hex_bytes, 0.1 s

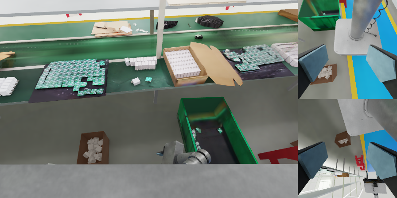R 52 752 159, -48 87 13, -26 -1 -97, 70. L -334 759 53, 61 79 0, 0 1 -100, 69. Base. Camera 851, 1 81 59, 100 -1 0

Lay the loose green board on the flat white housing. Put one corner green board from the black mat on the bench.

8008008008008008002988008008008008008002A3840801801
